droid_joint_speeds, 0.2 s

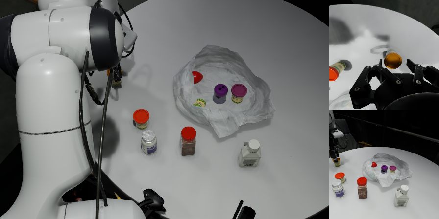R joints 36 44 -7 -102 4 147 72, 566 325 53, 2 0 -100, 71 71 1, 75. Camera -90 -233 1101, 48 27 -83, 48 -87 0

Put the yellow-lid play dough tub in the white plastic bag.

[0.01, 0.00, -0.01, -0.01, -0.02, -0.10, 0.00, 0.16]
